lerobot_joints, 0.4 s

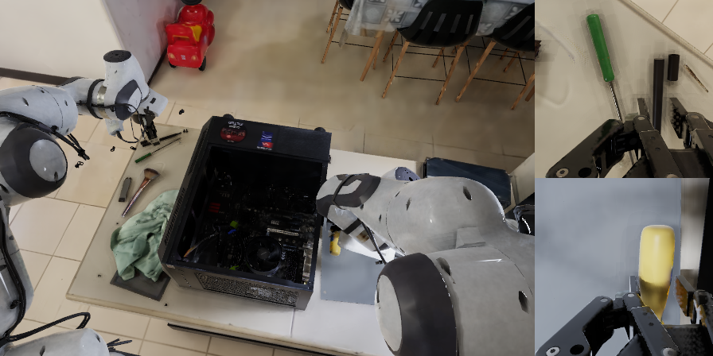R joints 20 18 -7 -140 42 155 -27, 469 -186 32, 0 26 -97, 0 97 26, 38. L joints 29 53 -23 -82 23 129 52, 706 447 20, 0 0 -100, 82 58 0, 26. Camera 56 -62 966, 51 10 -85, 19 -98 0
{"right_j1.pos": 20.4, "right_j2.pos": 17.6, "right_j3.pos": -7.2, "right_j4.pos": -139.7, "right_j5.pos": 41.9, "right_j6.pos": 155.1, "right_j7.pos": -26.9, "right_grip.pos": 43, "left_j1.pos": 29.0, "left_j2.pos": 52.6, "left_j3.pos": -22.8, "left_j4.pos": -82.2, "left_j5.pos": 22.8, "left_j6.pos": 129.5, "left_j7.pos": 51.9, "left_grip.pos": 29}

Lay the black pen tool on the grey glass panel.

{"right_j1.pos": 20.3, "right_j2.pos": 17.7, "right_j3.pos": -7.1, "right_j4.pos": -139.7, "right_j5.pos": 42.0, "right_j6.pos": 155.2, "right_j7.pos": -27.0, "right_grip.pos": 54, "left_j1.pos": 28.8, "left_j2.pos": 53.4, "left_j3.pos": -22.6, "left_j4.pos": -81.7, "left_j5.pos": 23.0, "left_j6.pos": 129.8, "left_j7.pos": 51.8, "left_grip.pos": 0}
